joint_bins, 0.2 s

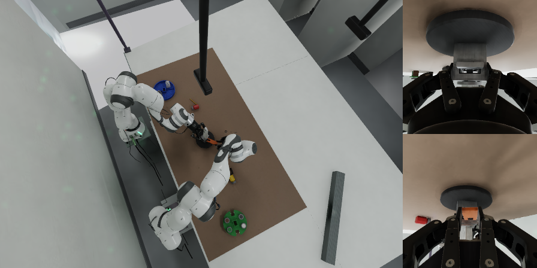R joints 9 33 12 -91 34 105 57, 537 -51 85, -42 52 -74, -78 -63 0, 29. L joints -16 8 -22 -136 -123 154 -35, 477 42 61, 38 -73 -56, 88 47 -1, 55. Camera 273 -331 1453, 13 28 -95, 91 -42 0

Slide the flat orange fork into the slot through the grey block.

128 127 128 125 129 130 129 0 128 128 128 128 128 128 128 44
